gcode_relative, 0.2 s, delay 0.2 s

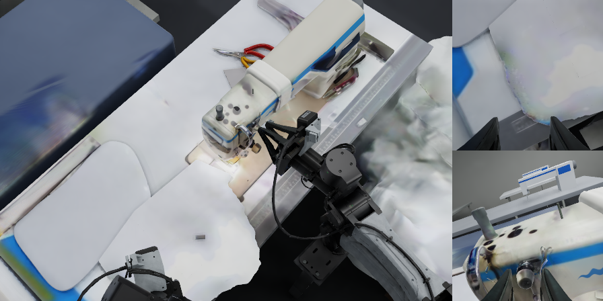R 255 -191 214, 100 6 3, 7 -95 -31, 23. L 177 213 180, 46 -5 -88, -40 -90 -16, 39. Camera -27 206 1128, 31 -30 -90, -70 -72 0

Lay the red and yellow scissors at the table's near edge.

T1 G91 G1 X-1.8 Y6.4 Z40.7 A-3.1 B6.2 C2.4 S22.5
T2 G91 G1 X0.0 Y0.0 Z0.0 A0.0 B0.0 C0.0 S39.8
